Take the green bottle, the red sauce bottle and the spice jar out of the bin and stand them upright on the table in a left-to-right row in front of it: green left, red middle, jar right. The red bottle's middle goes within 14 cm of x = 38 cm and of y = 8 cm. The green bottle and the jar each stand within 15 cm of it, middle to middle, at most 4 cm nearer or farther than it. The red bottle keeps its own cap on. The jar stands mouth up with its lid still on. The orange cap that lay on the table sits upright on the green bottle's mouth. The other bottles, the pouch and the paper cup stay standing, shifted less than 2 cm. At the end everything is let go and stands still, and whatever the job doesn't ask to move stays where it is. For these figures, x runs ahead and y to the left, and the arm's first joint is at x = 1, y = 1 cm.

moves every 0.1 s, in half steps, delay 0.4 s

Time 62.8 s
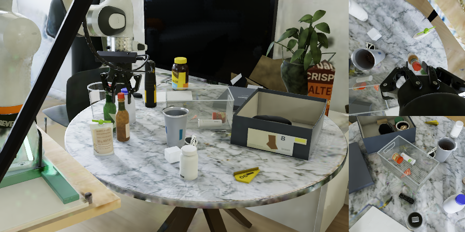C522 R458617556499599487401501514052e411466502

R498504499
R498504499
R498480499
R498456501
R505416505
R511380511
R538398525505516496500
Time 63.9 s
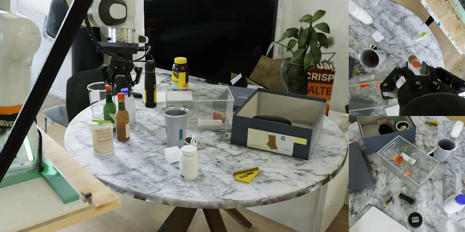C522 R459608555498599485401500514052e407464497

R570524541501540496500
R582530548503542495500
R591534551502544493500
R587532550502540493500
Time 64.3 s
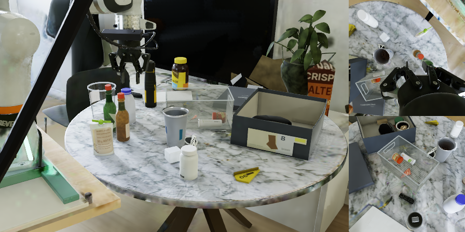C522 R467600558500599489404503526052e405464494

R591532551504540491500
R596534554504542491500
R589530550504538491500
R593532551503540489500
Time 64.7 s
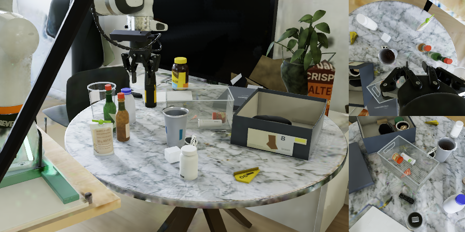C522 R476601563500599490410505543052e412466500

R598534552503542489500
R590532547501540489500
R595532548501540489505
R600534551501542489505
